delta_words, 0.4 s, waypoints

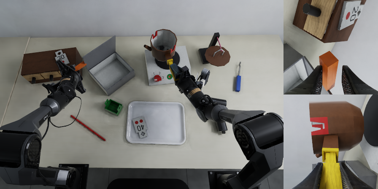R 112 683 426, -47 11 88, 8 99 -8, 22. L -314 703 440, -15 55 82, -42 -78 45, 27. Camera 855, -3 91 41, 100 3 0

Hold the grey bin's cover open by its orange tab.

R left 89 up 4 near 25 tipaway 4 ccw 2 tipright 12 close 22 L right 1 down 3 tipnear 1 close 1
